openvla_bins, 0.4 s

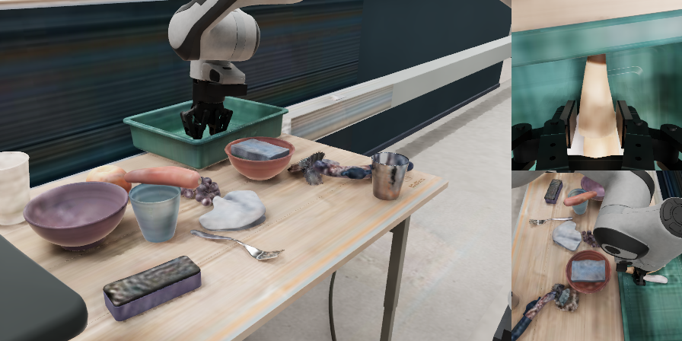R -118 -58 1093, -10 94 31, -74 14 -66, 32. Camera 409, 0 -92 -40

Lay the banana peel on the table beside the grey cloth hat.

112 69 118 127 128 128 1
